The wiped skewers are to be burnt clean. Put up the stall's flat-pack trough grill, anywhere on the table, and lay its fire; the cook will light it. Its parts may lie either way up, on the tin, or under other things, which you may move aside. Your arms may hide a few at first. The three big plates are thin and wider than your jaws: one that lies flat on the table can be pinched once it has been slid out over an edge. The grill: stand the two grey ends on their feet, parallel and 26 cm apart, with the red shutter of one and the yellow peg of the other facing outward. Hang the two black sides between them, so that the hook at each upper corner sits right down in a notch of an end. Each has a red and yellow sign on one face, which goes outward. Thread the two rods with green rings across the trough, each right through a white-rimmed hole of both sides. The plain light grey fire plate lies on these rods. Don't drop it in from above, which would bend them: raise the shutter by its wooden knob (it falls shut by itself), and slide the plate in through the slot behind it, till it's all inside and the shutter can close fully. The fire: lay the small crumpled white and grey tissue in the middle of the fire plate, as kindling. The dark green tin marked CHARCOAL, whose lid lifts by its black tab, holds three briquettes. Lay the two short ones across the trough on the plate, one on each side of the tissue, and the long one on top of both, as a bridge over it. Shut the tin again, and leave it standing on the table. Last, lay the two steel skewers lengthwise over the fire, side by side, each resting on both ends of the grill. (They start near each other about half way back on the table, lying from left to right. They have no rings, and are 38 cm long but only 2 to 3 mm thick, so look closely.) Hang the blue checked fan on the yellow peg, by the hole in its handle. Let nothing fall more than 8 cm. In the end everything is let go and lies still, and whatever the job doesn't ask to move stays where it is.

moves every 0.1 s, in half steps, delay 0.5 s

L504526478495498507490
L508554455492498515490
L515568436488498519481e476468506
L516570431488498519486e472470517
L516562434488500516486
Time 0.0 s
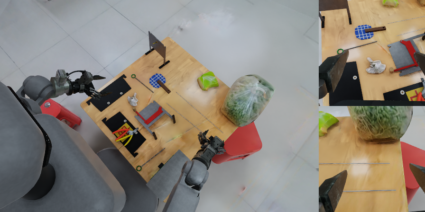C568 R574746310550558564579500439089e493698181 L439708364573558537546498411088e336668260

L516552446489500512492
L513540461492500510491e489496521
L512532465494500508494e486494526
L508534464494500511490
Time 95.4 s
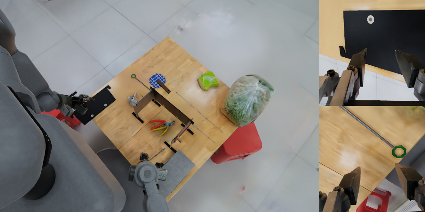C568 R477755277487595527481524405052e517683172 L401762362540584537439554443040e356614364

L475500490512500486500
L472502487512500486500
L470504487515498487500
L474504486513498488500
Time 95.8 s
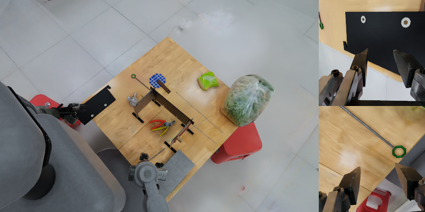C568 R477755277487595527481524405052e517683172 L393761355551571549448570451037e326623335

L475506490512500489500
L475504490515500487500
L470506484516498485500
L470508484513498488500
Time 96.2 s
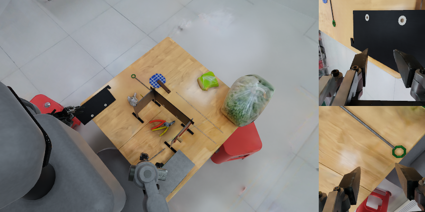C568 R477755277487595527481524405052e517683172 L390760352557562554456578457037e321627324

L475508490512500492500
L474516489515500487500
L470528481516498482500
L463546480516498485500
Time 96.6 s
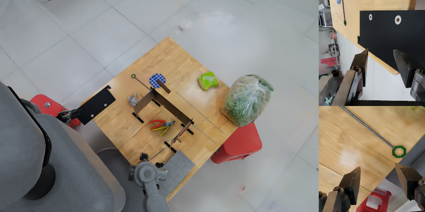C568 R477755277487595527481524405052e517683172 L386760348563548561466588466037e318635311

L465554485516500488500
L472548493513500491500e541584444
L476536497509498495500e536562454
L480516507506496500500
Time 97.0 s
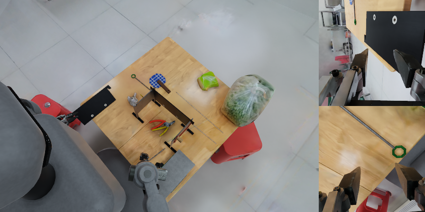C568 R477755277487595527481524405052e517683172 L382761344568535565476594474037e319645300

L490506509
L497500508
L498500507
L498500507
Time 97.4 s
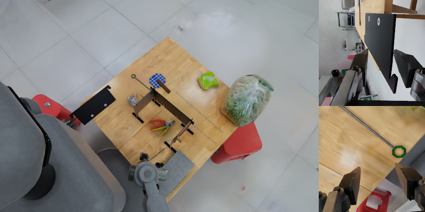C568 R477755277487595527481524405052e517683172 L377770339571522567486597483037e325662289

L498500507
L497500506
L498500504
hold
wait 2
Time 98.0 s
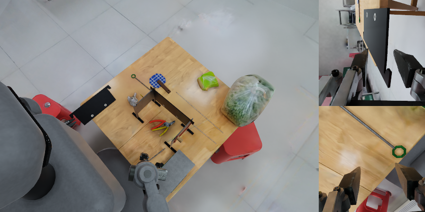C568 R477755277487595527481524405052e517683172 L376771339570521568486598484037e327665286

L514504512
L524508524
L534506532
L534506532e510514493
L534506532e510516491
L532506533
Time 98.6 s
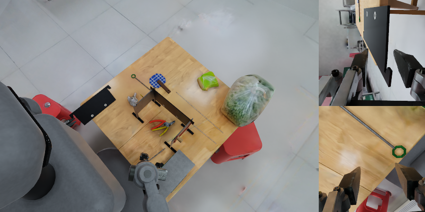C568 R477755277487595527481524405052e517683172 L376772340570522568485598484037e327665287

L522502518500498497463
L510500505500498497463
L500500497500500500474
L500506497499500501490
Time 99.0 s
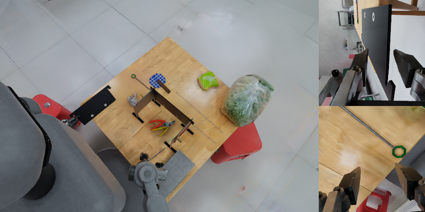C568 R477755277487595527481524405052e517683172 L381774346570522568485598484037e328667287

L500506497499500501490
L499506496499500501490
L499480496
L499452496
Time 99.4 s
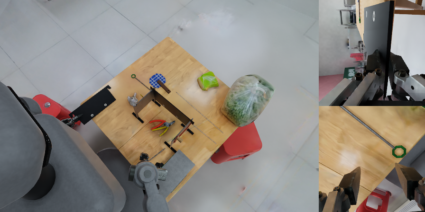C568 R477755277487595527481524405052e517683172 L385773349570520569486598485011e329668287

L499432499
L501428499500500497491
L503456497500500497493e482464489
L503482497e495488486
L501494499
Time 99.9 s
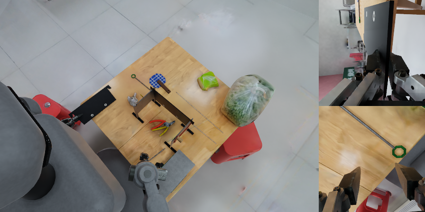C568 R477755277487595527481524405052e517683172 L385771349569521569485598485010e328665287

L501494499
L501494499
L501494499
L501494499
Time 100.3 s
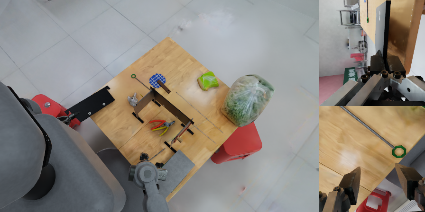C568 R477755277487595527481524405052e517683172 L385762349570521569485598485004e323656288

L503496500
L501496501
L503496503
L503496503
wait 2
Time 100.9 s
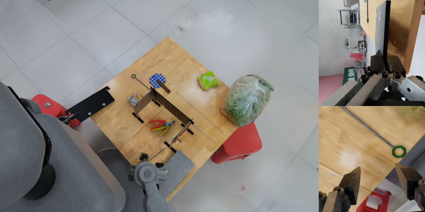C568 R477755277487595527481524405052e517683172 L384762348570521569485598484004e322655287

L504462502503502500496
L508426500506504500496
L526416496514516504496
L543422491521526505496
L550424493524530505496
L547426493524530505496e489456526
L547426493524530505496e490454525
Re511496503 L544428495525530507496
Re512496505 L547428495525530507496
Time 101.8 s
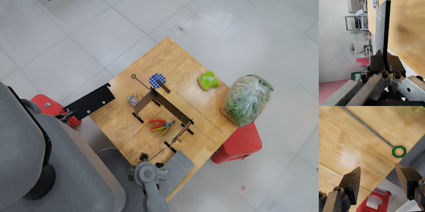C568 R477755277487595527481524405052e517683172 L388748348575518564483598493004e319646290

L547428493524530505496
L547428490524530505496
L547430493525530504496e504446540
L547440493525528504496e504456531
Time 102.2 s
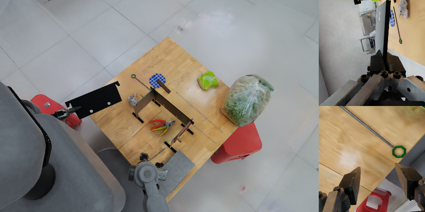C568 R476755278487595527481524405052e517683172 L398733346587511549479597515004e317637297

L546448494527528506496
L546460494525530507496
L546468494525530504496
L547474495525528504496e501494504
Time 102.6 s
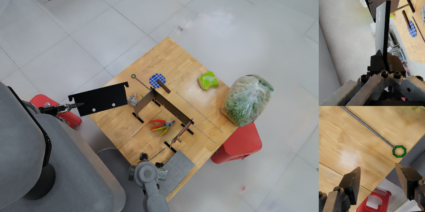C568 R477755278487595527482524405052e518682172 L408719344595507530481591537004e316626308

L547476495527528506496e499500493
L545472502528526504496
L548472500527526503496
L547476495525528504496
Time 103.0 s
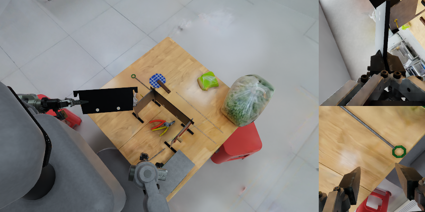C568 R477755277487595527481524405052e518682172 L417709343599507510488582557004e318619315

L547476495525528504496e501508507
L547474498527528503496e501512504
L550470501528526501496
L551472500528528501496
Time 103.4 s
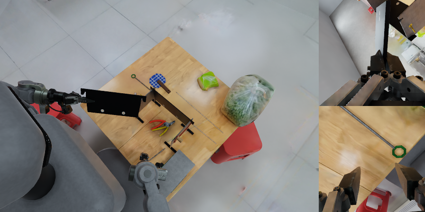C568 R477755277487595527481524405052e518682172 L426705341599511491499569573004e318618317

L550472498528528501496
L550472498527528503496
L550470498527528503496
L551470497527528500496
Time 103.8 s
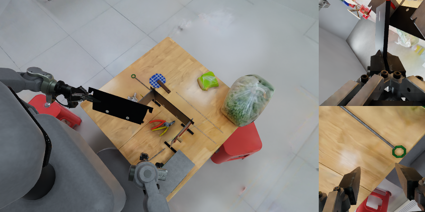C568 R477755277487595527481524405052e518682172 L435701339594518472514555583004e319618320

L550472498527528500496
Re510496505 L550474498528528501496
Re510496505 L550472498528528501496
L550470496527530500496
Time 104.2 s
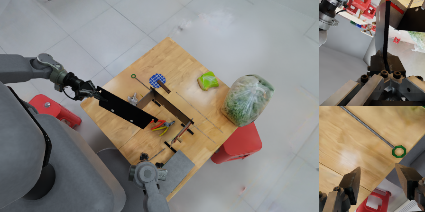C568 R477755277487595527481524405052e518682172 L444696337586528457531539587004e322619327

L550470496527530500496
L551472497527528500496
L551472497527528500496
L548472497525530501496
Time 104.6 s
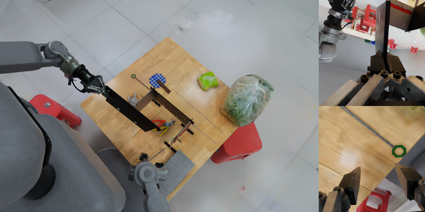C568 R477755277487595527481524405052e519682172 L453692336575539447548523584004e327620336

L548472497527530500496
L550474501527528500496
L551472503527526500496
L551472503527528500496
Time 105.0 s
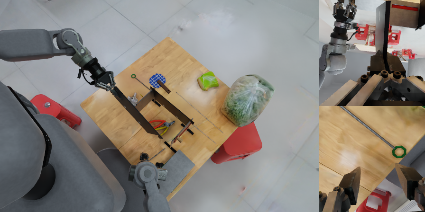C568 R477755277487595527481525405052e519682173 L462688335562551440565509575004e335620348

L551472503526528499496
L552474501526528499496
L554474503527528500496
L552472501527528500496
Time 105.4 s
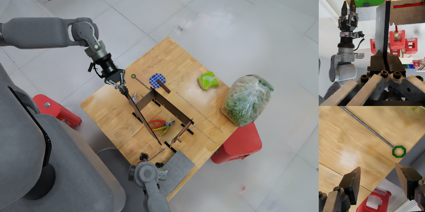C568 R477755277487595527481524405052e519682173 L470683333547564439581498559004e348617360

L554472503526528499496
L554472503524528500496e591438518
L554472503524528500496e593430508
L552472504527528500496
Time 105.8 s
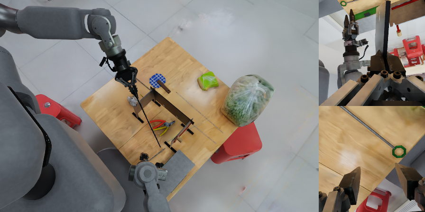C568 R477755277487595527481524405052e519682173 L479679331533575443592490539004e364611369

L552474504526528499496
L554472500524528500496
L555472501524528500496e586430476
L557472500524528497496e584422468
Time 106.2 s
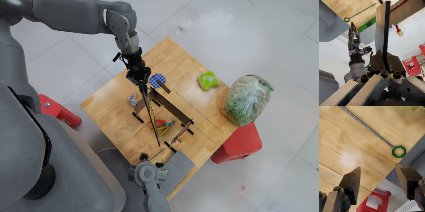C568 R477755277487595527481524405052e519682173 L488674330520585452598486515004e383602374

L555472504524528497496
L555472504524528500496
L557472500524528500496e576432447
L557470497523528498496e567424437
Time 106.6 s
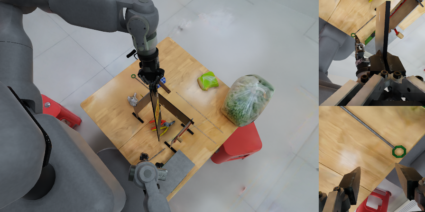C568 R477755277487595527481524405052e519682173 L496670330509593465599487490004e401591374

L551472503523526498496
L544478504517520498496
L538480501514516498496e535456449
L531484502509512498496e525454450
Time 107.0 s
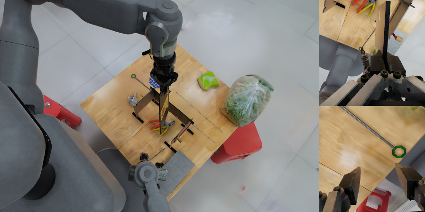C568 R477755277487595527481524405052e519682173 L505666329501598480594492466004e417578367

L524486505509508498496
R511488503510498493500 L514494509
R521476508519494485500 L510496502
R524466503524490481500 L507496502e499486487
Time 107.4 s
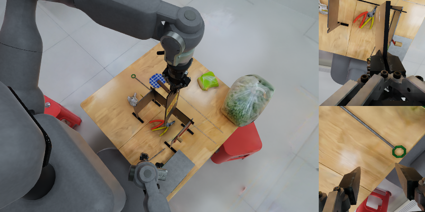C568 R477755277487595527481524405052e520682173 L513662329498600495586499448004e429568357

R524462503528490480500 L507496502e499484484
R525462501529490479500e499446439 L507496502
R523466498529488479500e496444442 L507498502
R523466498528490480500 L506498500
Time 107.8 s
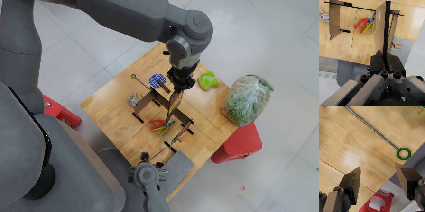C568 R479753279490594532483530406052e520680170 L516660329498600499583501444004e432563351

R524468497527490479500 L504498502
R512482495513494488500
R499502487
R497502497
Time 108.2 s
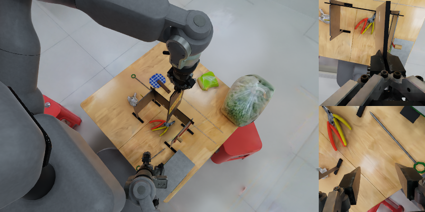C568 R486745282502585552496552415052e522670161 L516660329499600500583501444004e432561349

hold
R506484503513494491500
R515468508526490482500
R511470498527488479495
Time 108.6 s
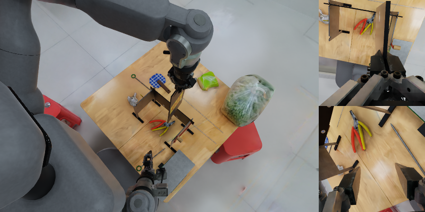C568 R490740283508576565507564424052e523661154 L517660329499600499583500444004e432561349

R509472498525486477495
R507472499527486479495
R510472499527488479500e494472481
R509472498524488479500e490478482
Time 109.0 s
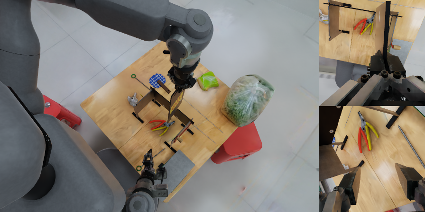C568 R491736285509570571512570429052e523659153 L517659329499600499583500444004e432561349

R510468502525488477500
R510464505525486477500
R508464506525484477500
R507458507527484476500 Le500492492
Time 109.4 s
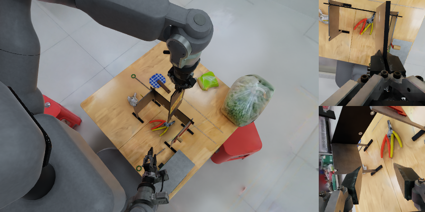C568 R493727287512551586531580449047e525651150 L517659329499600499583500444004e432561349

R507456510527484476500e490498492 Le500492492
R506454513524484476500e488502492
R508456512524484476500
R504454513527484476500
